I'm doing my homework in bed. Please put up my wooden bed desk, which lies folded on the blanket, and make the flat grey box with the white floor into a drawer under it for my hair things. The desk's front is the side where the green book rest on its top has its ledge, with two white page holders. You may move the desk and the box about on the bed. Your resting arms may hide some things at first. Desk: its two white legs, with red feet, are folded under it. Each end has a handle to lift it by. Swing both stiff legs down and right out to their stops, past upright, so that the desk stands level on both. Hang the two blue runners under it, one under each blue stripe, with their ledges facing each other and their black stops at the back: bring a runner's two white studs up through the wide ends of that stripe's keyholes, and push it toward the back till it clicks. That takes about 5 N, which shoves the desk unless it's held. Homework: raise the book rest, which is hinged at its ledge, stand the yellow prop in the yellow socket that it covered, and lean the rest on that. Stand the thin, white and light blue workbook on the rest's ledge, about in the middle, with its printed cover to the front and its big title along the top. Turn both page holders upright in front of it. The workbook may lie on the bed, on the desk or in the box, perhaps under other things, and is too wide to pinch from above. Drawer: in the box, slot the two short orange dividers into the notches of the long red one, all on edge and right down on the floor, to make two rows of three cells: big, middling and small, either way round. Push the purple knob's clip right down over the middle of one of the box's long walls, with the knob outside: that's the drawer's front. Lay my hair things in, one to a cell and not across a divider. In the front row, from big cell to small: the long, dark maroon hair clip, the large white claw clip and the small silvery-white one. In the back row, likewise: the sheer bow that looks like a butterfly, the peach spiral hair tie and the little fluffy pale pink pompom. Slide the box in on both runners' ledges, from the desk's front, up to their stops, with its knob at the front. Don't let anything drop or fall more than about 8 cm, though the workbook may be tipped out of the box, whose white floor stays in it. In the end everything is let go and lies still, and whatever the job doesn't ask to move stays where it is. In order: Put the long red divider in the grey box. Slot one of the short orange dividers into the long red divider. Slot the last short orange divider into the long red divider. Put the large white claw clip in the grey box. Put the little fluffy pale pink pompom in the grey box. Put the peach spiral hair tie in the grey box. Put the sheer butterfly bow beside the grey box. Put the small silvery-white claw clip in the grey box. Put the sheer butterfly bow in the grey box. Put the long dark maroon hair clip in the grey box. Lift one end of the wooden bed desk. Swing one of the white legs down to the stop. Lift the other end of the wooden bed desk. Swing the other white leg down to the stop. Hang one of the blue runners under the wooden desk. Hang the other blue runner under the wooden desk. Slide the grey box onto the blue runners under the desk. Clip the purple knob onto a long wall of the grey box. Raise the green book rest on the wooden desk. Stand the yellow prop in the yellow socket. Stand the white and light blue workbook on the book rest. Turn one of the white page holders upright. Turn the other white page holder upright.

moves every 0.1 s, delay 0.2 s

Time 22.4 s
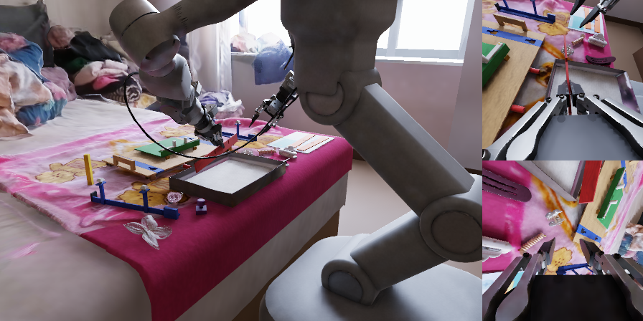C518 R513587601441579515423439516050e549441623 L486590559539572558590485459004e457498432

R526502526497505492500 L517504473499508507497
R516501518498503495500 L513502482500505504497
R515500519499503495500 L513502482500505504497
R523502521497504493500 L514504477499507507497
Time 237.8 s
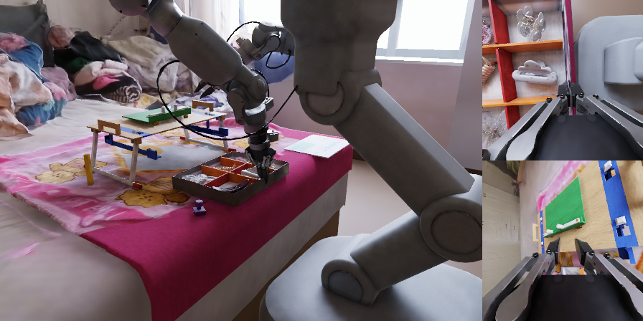C518 R462550590429570491555564554031e605509619 L517607521516596522581500442003e440474479

R512494530509497488500
R506492526507499493500
R505494525508498492500 Le501496510
R511498530510496487500 Le501496511
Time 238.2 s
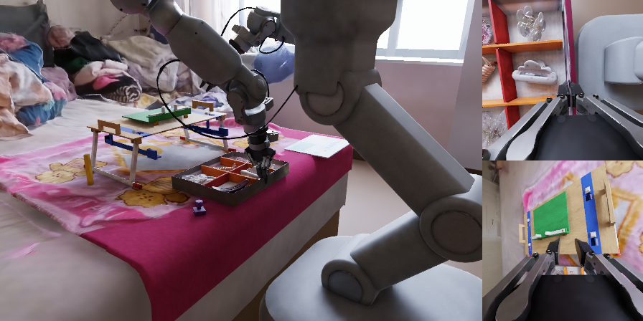C518 R465546600437578497560551562031e601504623 L517607521516596522581500442003e440473481

R508494533511497488500
R507497528510498489500
R504500516506498492500e487478512
R503501513505498493500e488475512
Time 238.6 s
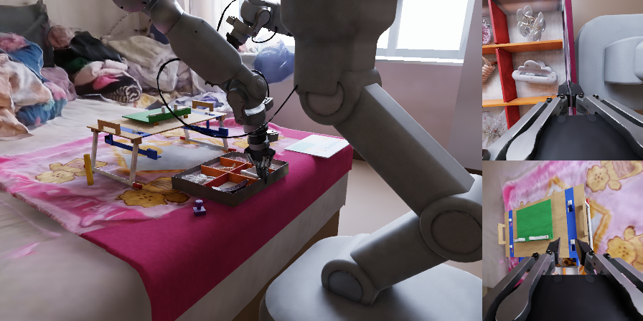C518 R470546612453588507564529571031e595498627 L517607521516596522581500442003e440472482

R506503516507498491500
R504502513506498492500
R502502508504498495500e490480508
R502503507504499495500e492476509
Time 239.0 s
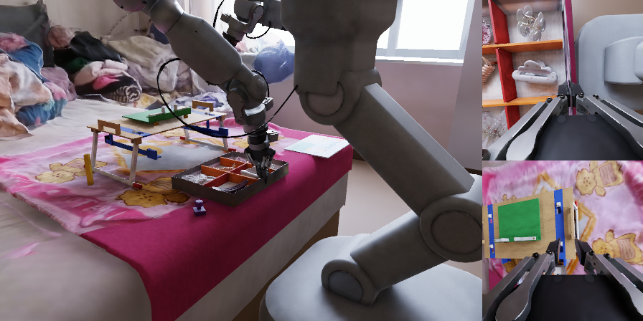C518 R472547618462592513565516575031e590491630 L517607521516596522581500442003e440472483

R504503509505499494500
R502504506505498494500 Le501499506
R502504506504498494500 Le501498506
R502504505504499494500e488478506
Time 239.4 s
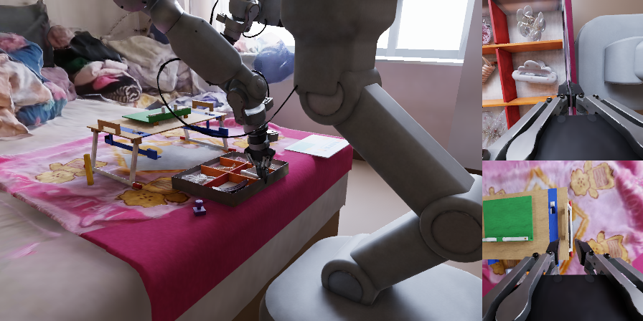C518 R473548621469593519564506577031e585485632 L517607521516596522581500442003e440472483

R501502504503500497500e493479506
R501500503
hold
hold
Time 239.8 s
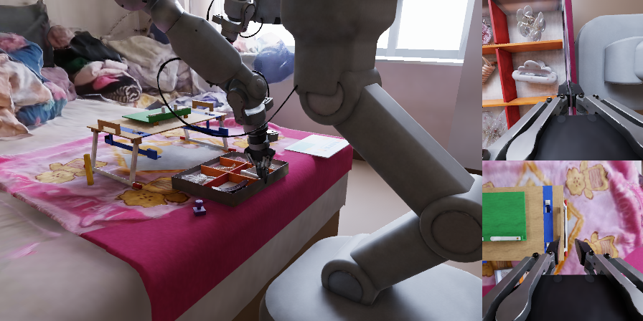C518 R473549622474594522563500578031e582481633 L517607521516596522581500442003e440472484

hold
hold
L498485501
L496469503
L491459508501502500498
